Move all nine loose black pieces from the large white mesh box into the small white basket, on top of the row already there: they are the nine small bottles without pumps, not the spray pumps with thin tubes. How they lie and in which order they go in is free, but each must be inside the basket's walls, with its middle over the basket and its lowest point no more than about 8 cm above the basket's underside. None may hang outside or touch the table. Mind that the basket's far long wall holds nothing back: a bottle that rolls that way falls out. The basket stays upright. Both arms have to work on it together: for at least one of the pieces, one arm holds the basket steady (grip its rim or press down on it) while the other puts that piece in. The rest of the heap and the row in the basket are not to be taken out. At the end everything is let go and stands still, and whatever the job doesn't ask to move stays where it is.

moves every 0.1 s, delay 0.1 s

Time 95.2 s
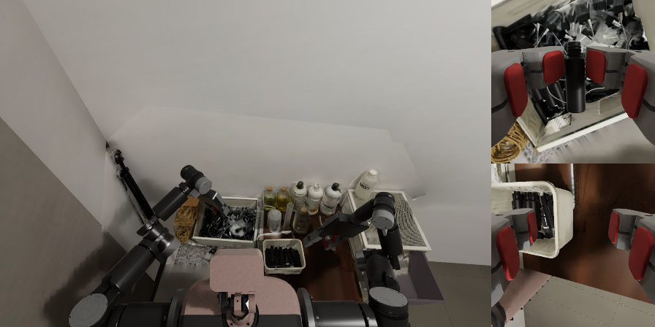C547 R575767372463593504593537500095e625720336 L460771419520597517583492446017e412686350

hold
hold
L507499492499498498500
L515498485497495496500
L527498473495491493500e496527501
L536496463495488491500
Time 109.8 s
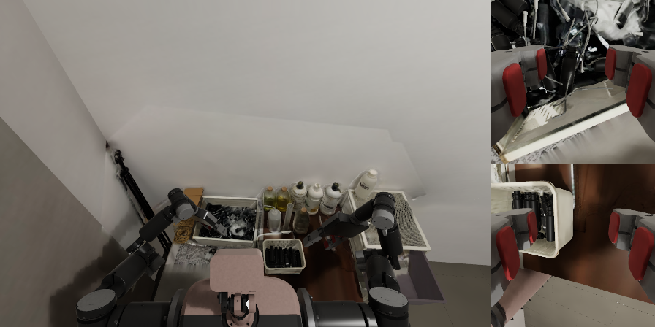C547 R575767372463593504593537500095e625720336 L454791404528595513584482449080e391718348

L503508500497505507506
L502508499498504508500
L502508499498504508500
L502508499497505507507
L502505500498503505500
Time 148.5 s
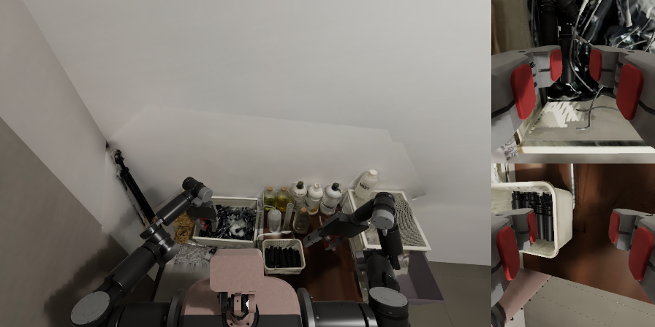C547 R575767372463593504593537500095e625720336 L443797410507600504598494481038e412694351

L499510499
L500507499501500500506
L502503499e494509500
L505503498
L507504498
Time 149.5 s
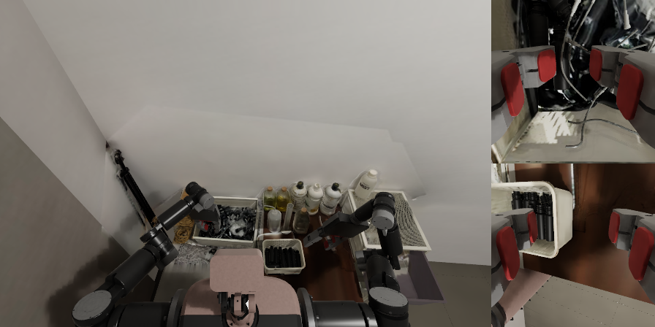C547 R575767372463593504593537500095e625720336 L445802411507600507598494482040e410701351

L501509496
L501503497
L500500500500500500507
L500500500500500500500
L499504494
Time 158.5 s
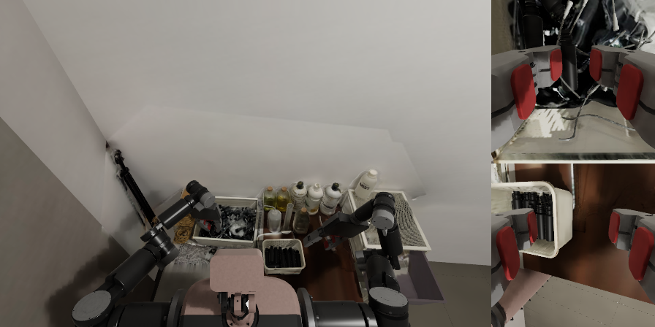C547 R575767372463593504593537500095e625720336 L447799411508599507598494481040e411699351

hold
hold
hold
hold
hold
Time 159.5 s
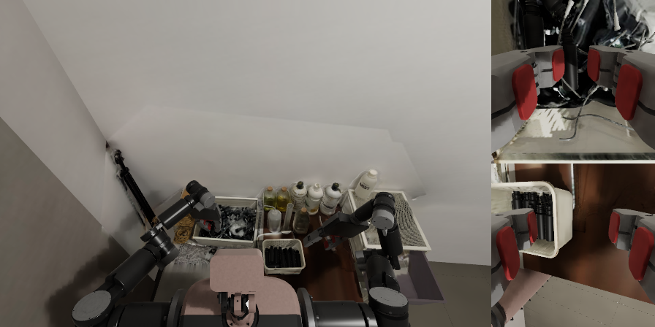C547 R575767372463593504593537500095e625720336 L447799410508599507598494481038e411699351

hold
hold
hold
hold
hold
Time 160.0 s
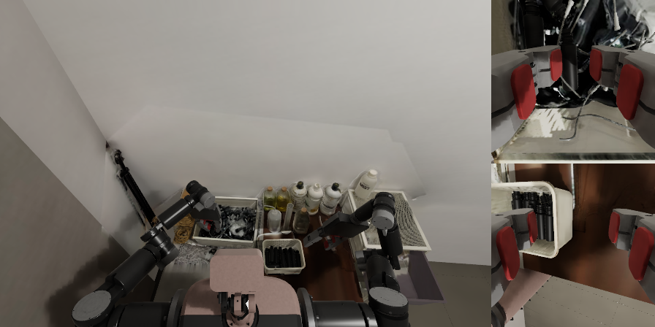C547 R575767372463593504593537500095e625720336 L447799410508599507598494481039e411699351

hold
L500500500500500500506
hold
hold
hold
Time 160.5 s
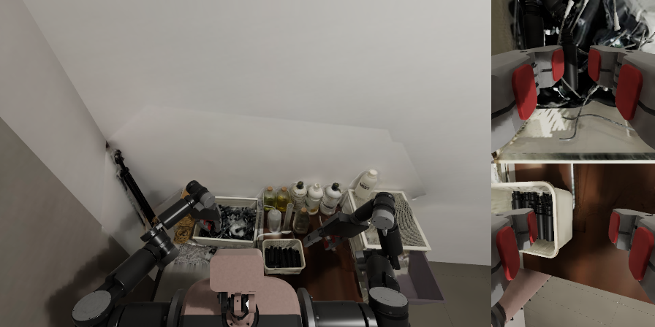C547 R575767372463593504593537500095e625720336 L447799410508599507598494481035e411699351

L500500500500500500506
hold
hold
hold
L500500500500500500506
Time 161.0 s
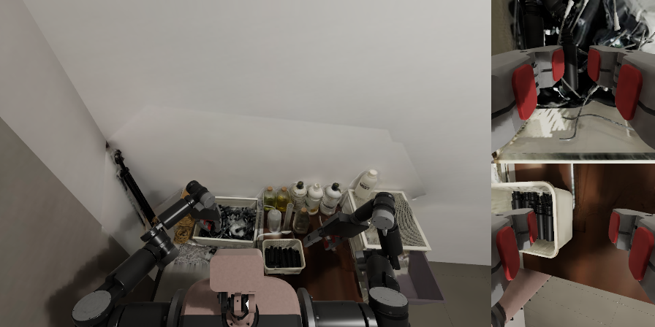C547 R575767372463593504593537500095e625720336 L447799410508599507598494481038e411699351

hold
hold
hold
hold
hold
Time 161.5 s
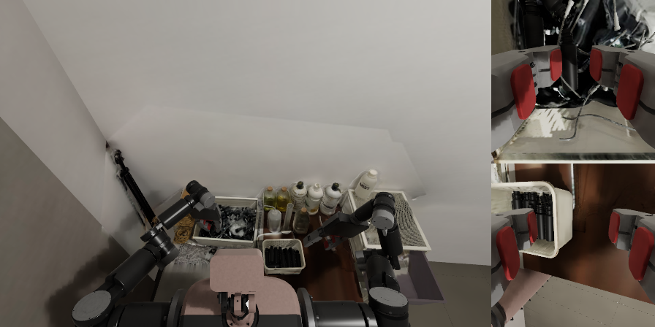C547 R575767372463593504593537500095e625720336 L447799410508599507598494481040e411699351

hold
L500500500500500500505
hold
hold
hold
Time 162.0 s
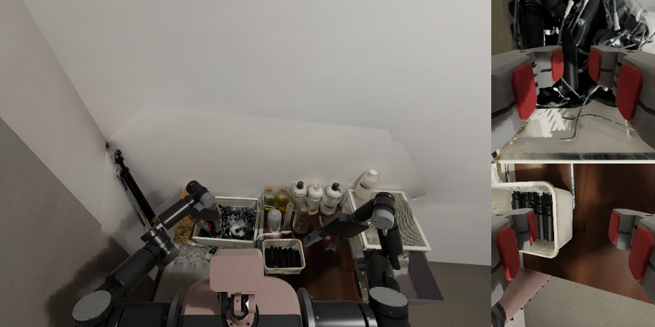C547 R575767372463593504593537500095e625720336 L447799410508599507598494481037e411699351

L500500500500500500507
hold
hold
hold
L500500500500500500506
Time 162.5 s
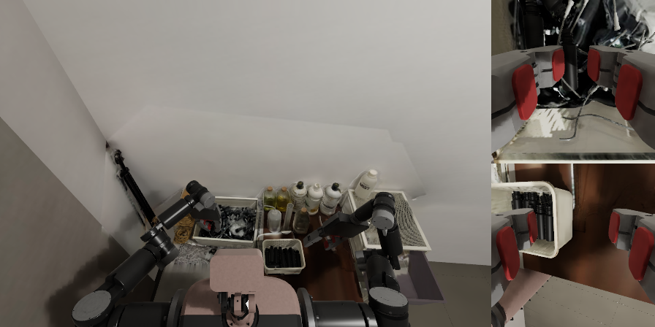C547 R575767372463593504593537500095e625720336 L447799410508599507598494481038e411699351

hold
hold
hold
L500500500500500500505
hold
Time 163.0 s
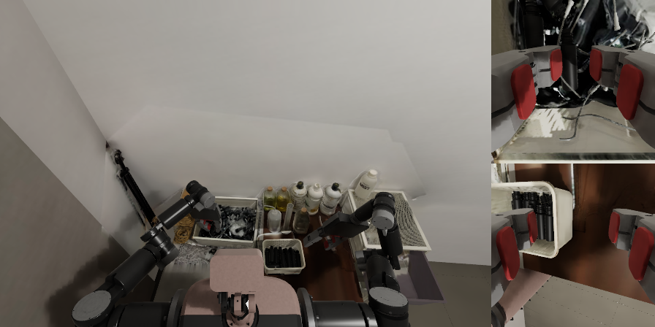C547 R575767372463593504593537500095e625720336 L447799410508599507598494481040e411699351

hold
L500500500500500500505
L500501500
L500502500
L499502500
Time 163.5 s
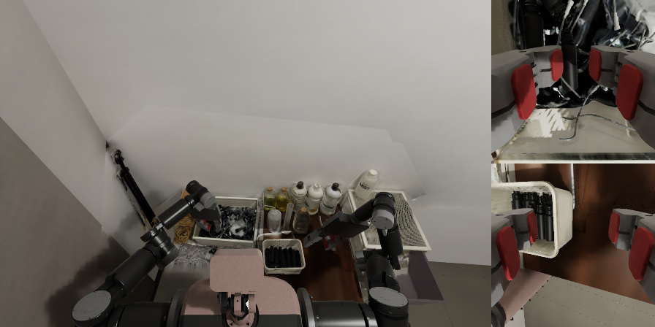C547 R575767372463593504593537500095e625720336 L447799410508599507598494481036e411700351

L499502500500500500505
L499503500
L500503500
L500503500
L499502500500500500507
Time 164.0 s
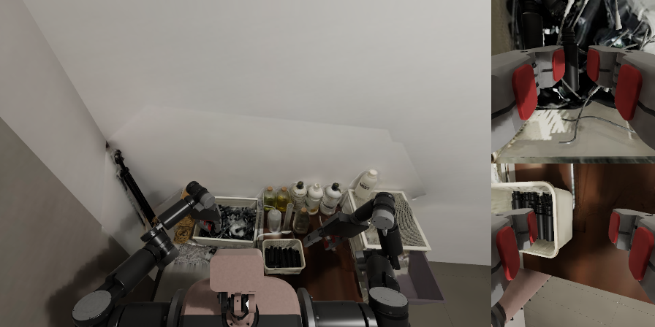C547 R575767372463593504593537500095e625720336 L447801410508599507598494482037e411700351

L499502500
L500502500
L500502500
L500503500500500500506
L500503500
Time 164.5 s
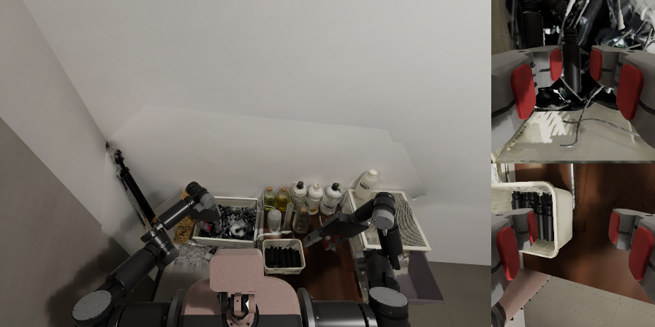C547 R575767372463593504593537500095e625720336 L447802410508599507598494482040e411701350

L500502500
L500502500
L500502500500500500506
L500502500
hold
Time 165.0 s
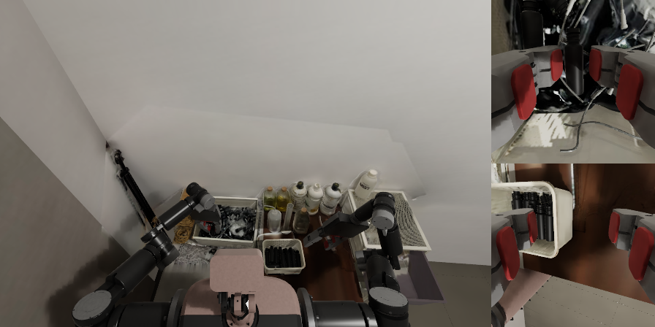C547 R575767372463593504593537500095e625720336 L447803411508599507598494482037e411701350

L500501500500501500505
hold
hold
hold
L500500500500500500506
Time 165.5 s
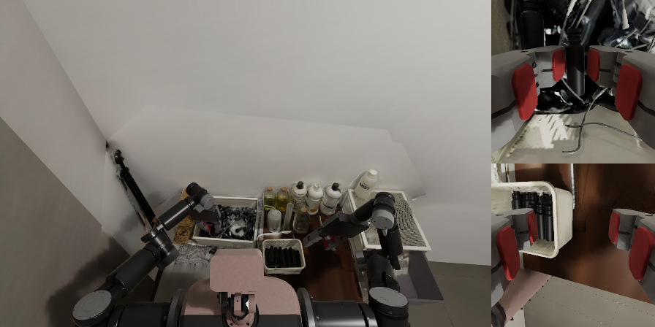C547 R575767372463593504593537500095e625720336 L446803411508599507598494481037e411701350

hold
hold
hold
L500500500500500500507
hold
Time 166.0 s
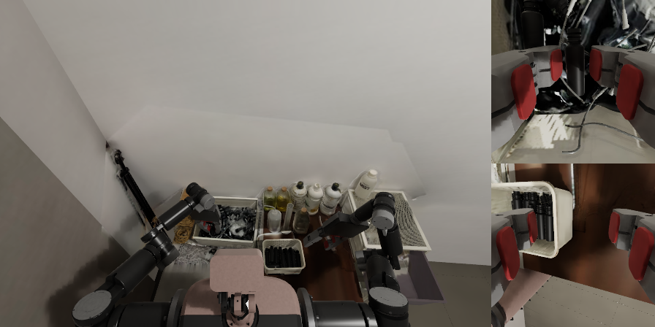C547 R575767372463593504593537500095e625720336 L446803411508599507598494481040e411701350

hold
hold
L500500500500500500507
hold
hold
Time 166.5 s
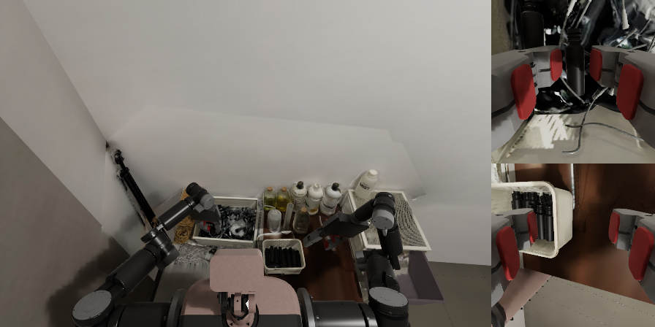C547 R575767372463593504593537500095e625720336 L446803411508599507598494481038e411701350

hold
hold
hold
hold
hold
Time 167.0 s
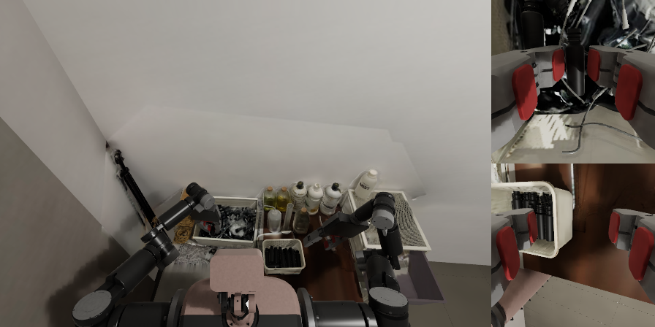C547 R575767372463593504593537500095e625720336 L446803411508599507598494481036e411701350

hold
hold
hold
hold
hold
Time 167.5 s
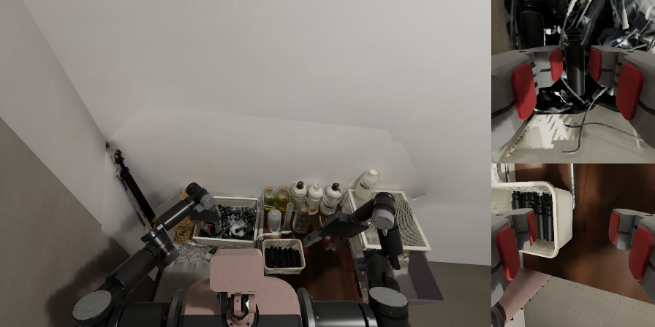C547 R575767372463593504593537500095e625720336 L446803411508599507598494481040e411701350

hold
hold
hold
hold
hold
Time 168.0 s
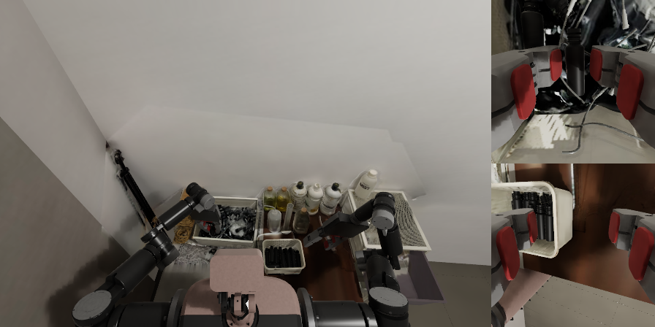C547 R575767372463593504593537500095e625720336 L446803411508599507598494481040e411701350

hold
L500500500500500500505
L500501500500500500493
L500503500500500500491
L499504500500500500493
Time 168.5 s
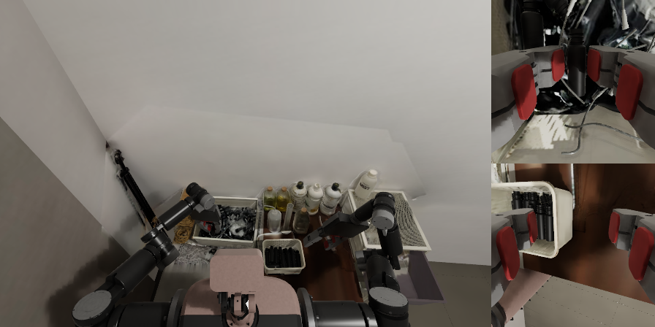C547 R575767372463593504593537500095e625720336 L446803411508599507598494481032e411701350

L500504500500500500494
L500504499
L500504500
L500504500500500500496
L500503500
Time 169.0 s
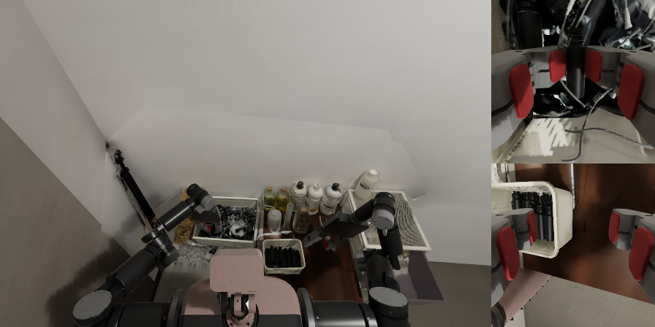C547 R575767372463593504593537500095e625720336 L447805411508599507598494481020e411702350

L500502500500500500505
hold
hold
hold
hold
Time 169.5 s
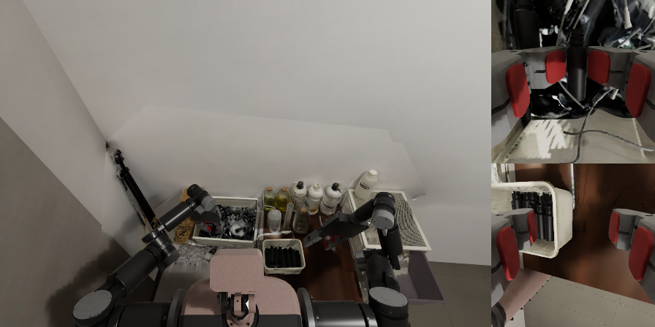C547 R575767372463593504593537500095e625720336 L447806411508599507598494481016e411702350

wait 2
L500492500
L500484500
L502473500
L503464501
L505454502501500499500e497480502
L506446501e500473501
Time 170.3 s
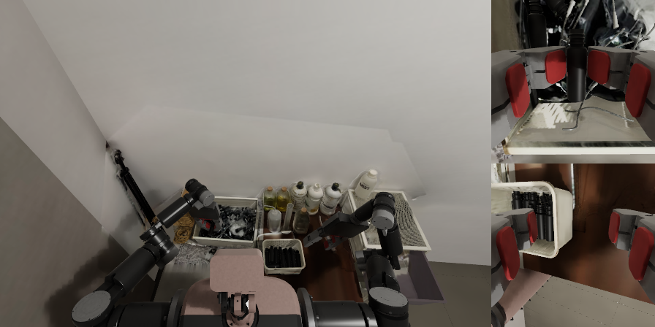C547 R575767372463593504593537500095e625720336 L446794410507600506598494481015e411697351

L506449502
L505456501502500500500e504477498
L503470501e499496499
L503482501
L502492500
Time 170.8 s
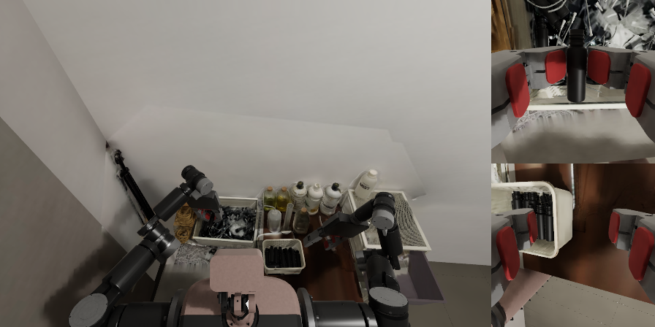C547 R575767372463593504593537500095e625720336 L449772410508599509598494481016e413686350

L502498501
hold
hold
hold
L508499494500499498500
L517499488500498496500
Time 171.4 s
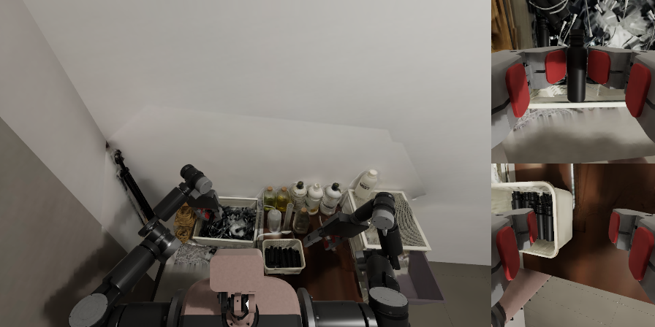C547 R575767372463593504593537500095e625720336 L449771410509599510598493482016e414688350

L530499479499498493500
L540497472499497491500
L549497466499496489500
L553497463499495488500e503533495
L554497462499495488500e502529494
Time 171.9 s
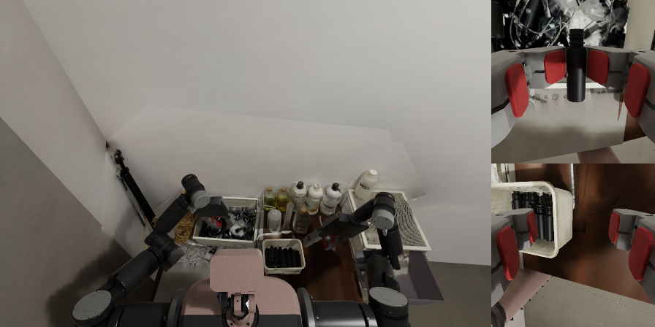C547 R575767372463593504593537500095e625720336 L470769396523597510597478489015e414704348

L552497462499496488500
L553496462498496488500
L554496462498496488500
L555498464499495488500e501523491
L556500465499495487500e497522492
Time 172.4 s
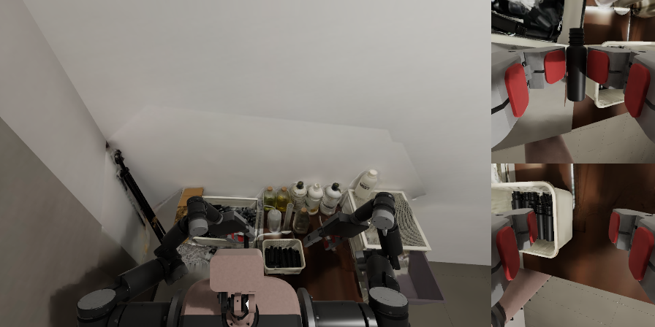C547 R575767372463593504593537500095e625720336 L498766377544589511590456499016e420718343

L551508475500498491500
L553512482501500494500
L550514489501501496500
L545516494501501496500e512501494
L531520497e505503495
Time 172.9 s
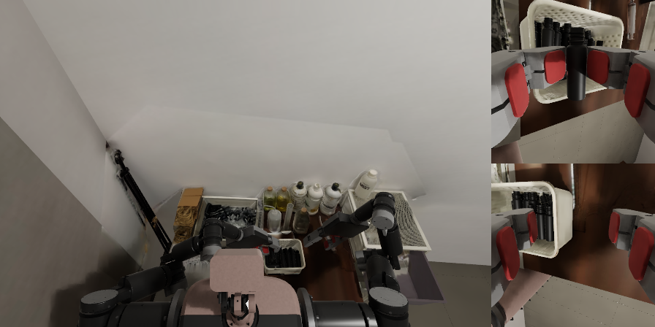C547 R575767372463593504593537500095e625720336 L526771367556582513582443501016e424725337

L517525498
L509523500
L506519500
L503514500
L501511500
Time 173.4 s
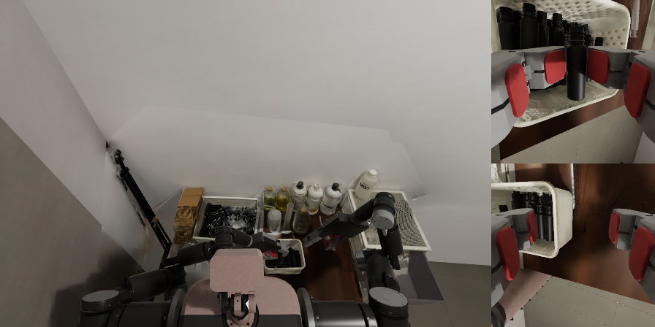C547 R575767372463593504593537500095e625720336 L534781366557581513582442501016e426727335

L500506500
L499502500e503502496
Le504501497
hold
hold
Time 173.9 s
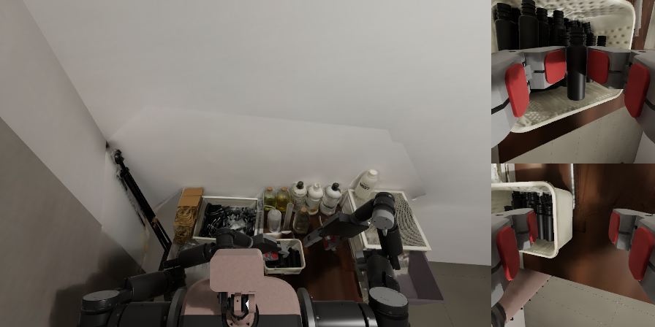C547 R575767372463593504593537500095e625720336 L535783366558581513581442500015e426729334

hold
L500496501500499501516
L499493501500499501516
L498493500500500500514
L498493500500500499513
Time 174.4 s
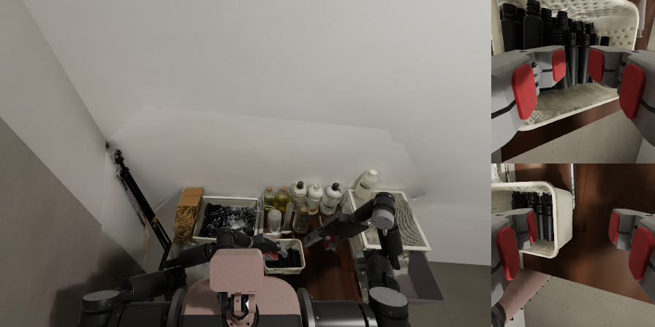C547 R575767372463593504593537500095e625720336 L534783366556582513582443501029e427728334

L494486501
L489479501500500501500
L477475502502502503500
L466474504503504504500
L453479509504506505506
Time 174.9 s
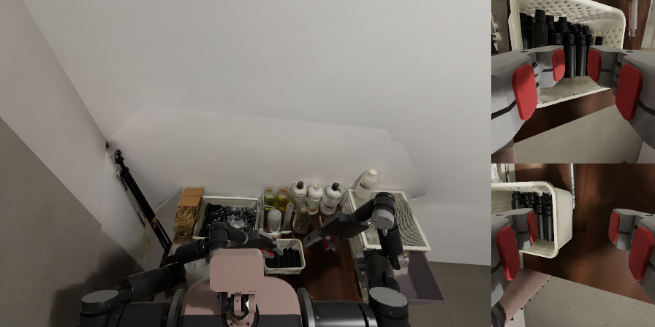C547 R575767372463593504593537500095e625720336 L529774365555582513583444500034e426725336

L443483515504508505500
L443491527502508510520e474474523
L445499537501507514522e482458523
L447502543501506515525
L449505545500506515518
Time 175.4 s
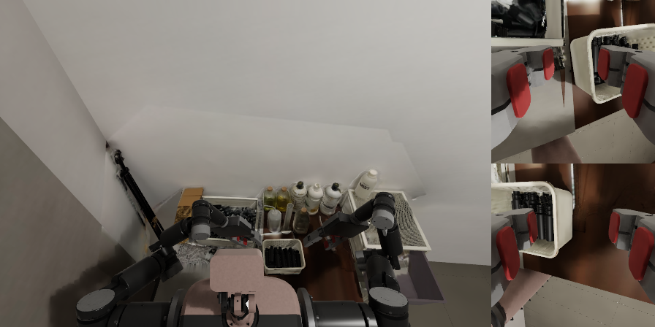C547 R575767372463593504593537500095e625720336 L498769378540591509591462483066e415712347

L452506544500506514525
L453507543500505514518
L464516530500504511514
L475523517500502508508
L488531504500501504500
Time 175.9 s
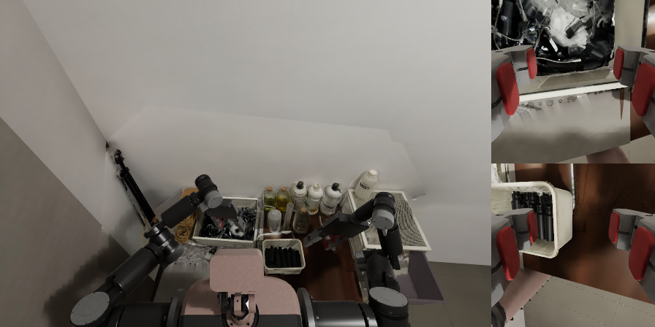C547 R575767372463593504593537500095e625720336 L474775398518598506595484474103e417692349

L497534496
L501530493
L499522495
L500511497
L500504498
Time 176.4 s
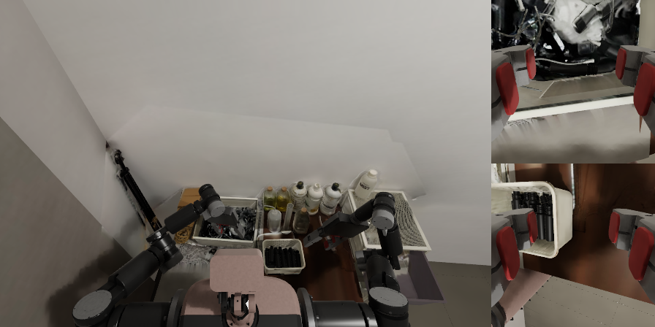C547 R575767372463593504593537500095e625720336 L473788397516598506595486473104e416701349

hold
hold
hold
hold
hold
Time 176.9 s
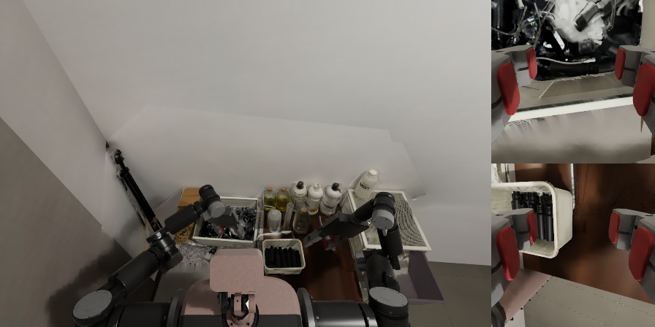C547 R575767372463593504593537500095e625720336 L473789397516598506595486473104e416702349

hold
hold
hold
hold
hold
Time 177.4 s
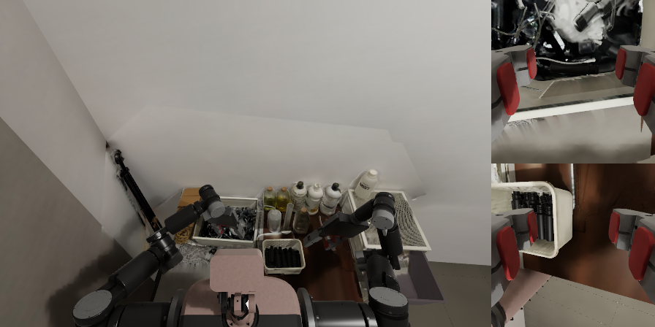C547 R575767372463593504593537500095e625720336 L473789397516598506595486473104e416702349

hold
hold
hold
hold
hold
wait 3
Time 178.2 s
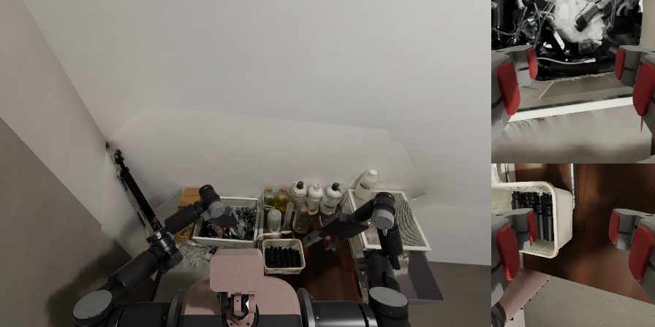C547 R575767372463593504593537500095e625720336 L473789397516598506595486473103e416702349

hold
hold
hold
hold
hold
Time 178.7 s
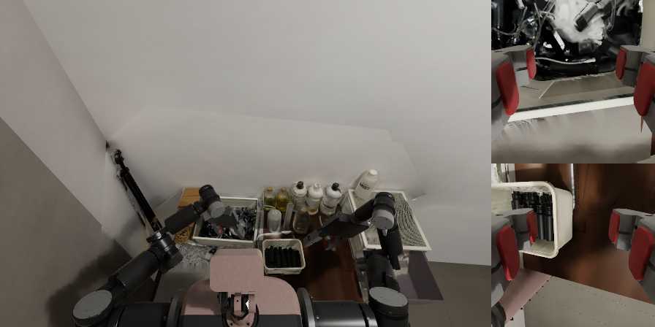C547 R575767372463593504593537500095e625720336 L473789397516598506595486473104e416702349

hold
hold
hold
hold
hold
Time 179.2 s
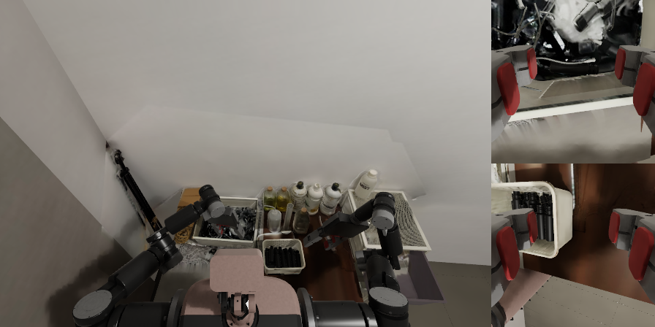C547 R575767372463593504593537500095e625720336 L473789397516598506595486473104e416702349

hold
hold
hold
hold
hold
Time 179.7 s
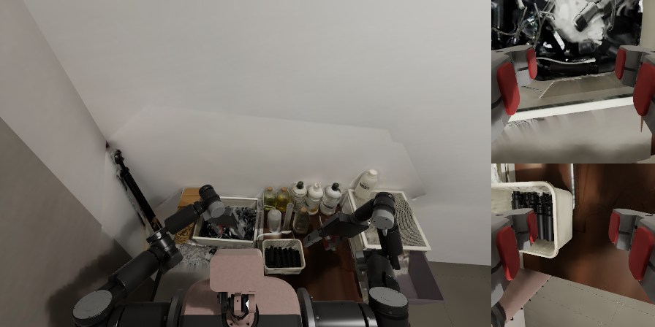C547 R575767372463593504593537500095e625720336 L473789397516598506595486473104e416702349

hold
hold
hold
hold
hold
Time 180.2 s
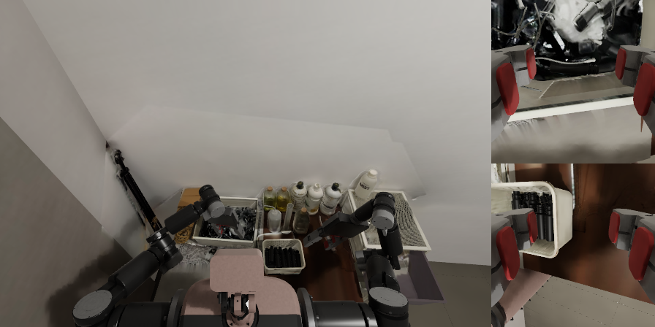C547 R575767372463593504593537500095e625720336 L473789397516598506595486473103e416702349

hold
hold
hold
hold
hold
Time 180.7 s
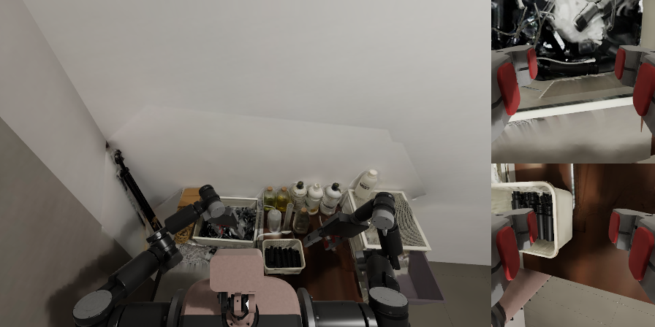C547 R575767372463593504593537500095e625720336 L473789397516598506595486473104e416702349

hold
hold
hold
hold
hold
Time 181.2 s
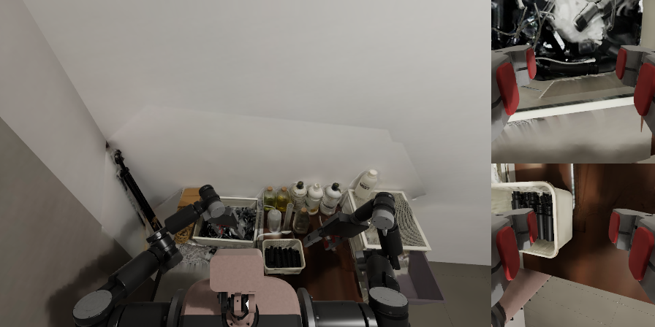C547 R575767372463593504593537500095e625720336 L473789397516598506595486473104e416702349

hold
hold
hold
hold
hold
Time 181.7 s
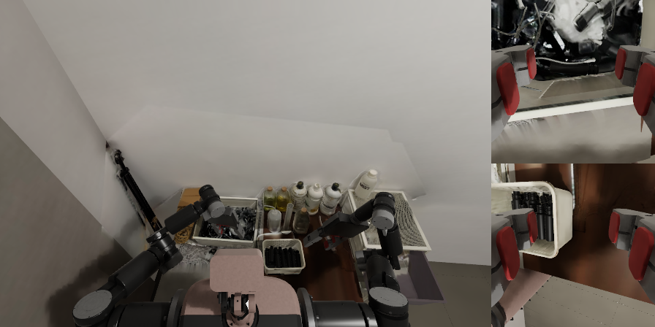C547 R575767372463593504593537500095e625720336 L473789397516598506595486473103e416702349

hold
hold
hold
hold
hold
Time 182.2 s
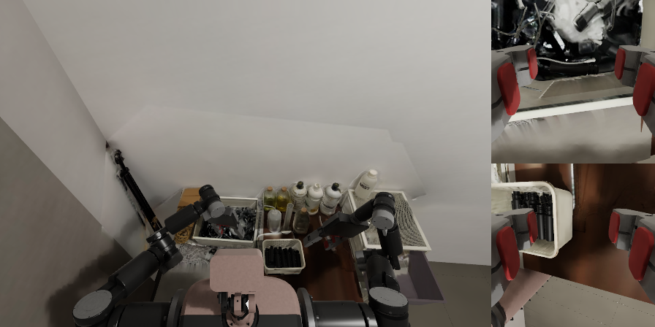C547 R575767372463593504593537500095e625720336 L473789397516598506595486473102e416702349

hold
hold
hold
hold
hold
